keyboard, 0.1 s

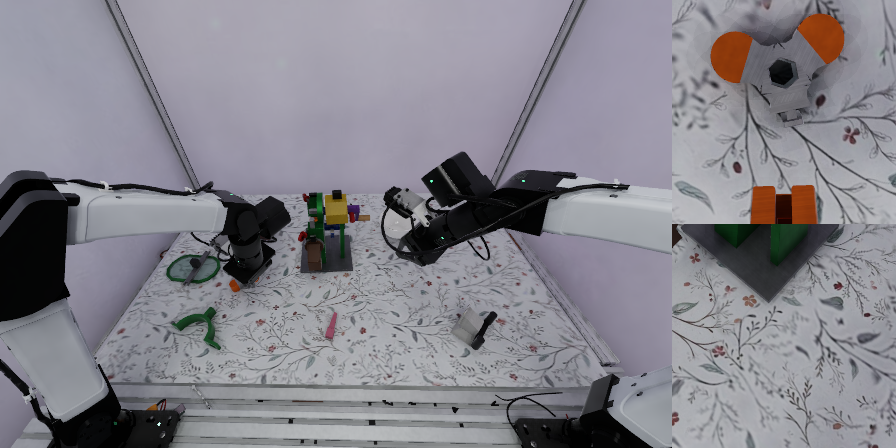R 145 401 369, -38 83 42, 71 -2 70, 48. L -216 515 382, -17 97 19, 53 -7 85, 25. Camera 598, -1 67 74, 100 2 0

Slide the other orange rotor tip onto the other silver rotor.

L> a3 f1 w4 q1 l1 x25
